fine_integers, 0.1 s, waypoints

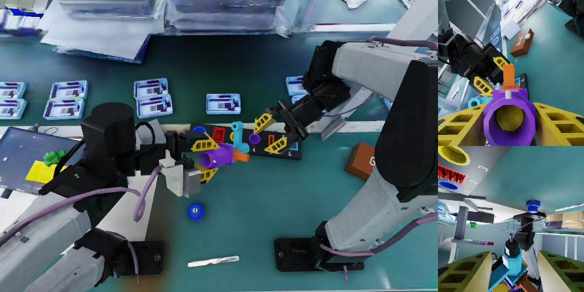R 245 -108 129, -33 76 -56, -88 -46 -11, 43. L 180 10 189, 12 -96 -25, -76 7 -65, 38. Camera 22 2 590, 41 -1 -91, -2 -100 0
24540,-10770,12907,-20568,11568,10063,4265,17973,1027,18942,10171,-19428,15932,3813

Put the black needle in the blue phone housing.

24359,-9640,12722,-20708,11452,10434,4360,18002,1093,18878,10293,-19435,15896,1990
